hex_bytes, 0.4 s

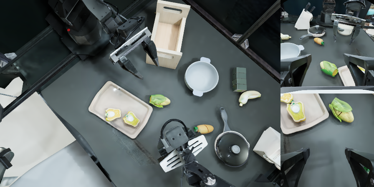R 95 637 1, -29 78 55, 85 -5 53, 62. L 24 554 203, 62 26 -74, -75 -8 -66, 62. Camera 710, -1 97 22, 100 1 0

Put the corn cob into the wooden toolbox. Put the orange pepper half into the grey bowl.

8387298228846CE7630A477F7E287198059B637000
